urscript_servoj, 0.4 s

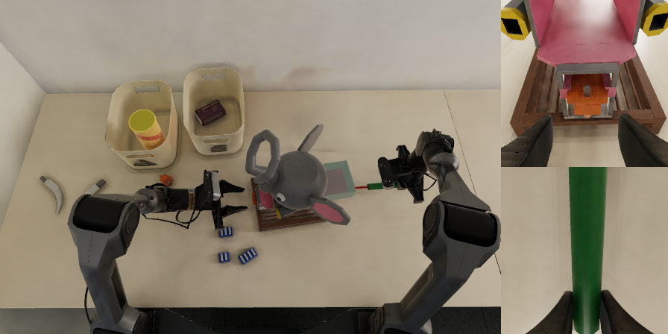R joints -14 116 -79 -2 56 -110, 366 -408 56, -1 -6 -100, 100 8 -1, 18. L joints -12 121 -48 82 -61 -21, 316 46 72, 15 -90 -40, -99 -15 -3, 47. Camera 21 8 915, 42 1 -91, 0 -100 -1
servoj([-0.2402, 2.0278, -1.3825, -0.0313, 0.9759, -1.9209]) # right
rq_move(208) # right
servoj([-0.2100, 2.1049, -0.8458, 1.4258, -1.0632, -0.3624]) # left
rq_move(130) # left

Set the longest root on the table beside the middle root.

rq_move(249) # right
servoj([-0.2052, 2.1154, -0.8492, 1.4348, -1.0956, -0.3772]) # left
rq_move(132) # left
